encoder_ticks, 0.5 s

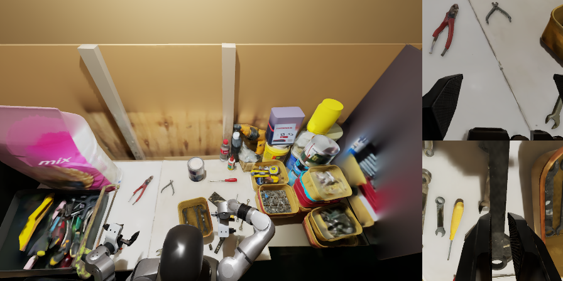R joints -109 -66 109 -15 -9 -33 55, 228 -127 116, 1 0 -100, -3 100 0, 13. L joints 23 39 73 -46 -19 72 -79, 160 291 187, 76 -27 -59, -31 -95 4, 82. Camera -50 -61 1051, 66 0 -75, 3 -100 2
812,1295,3294,1883,1947,1672,2670,13,2306,2489,2882,1525,1835,2862,1147,82

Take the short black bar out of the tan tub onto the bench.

840,1127,3331,1863,1847,1574,2609,0,2306,2489,2882,1525,1835,2862,1147,82
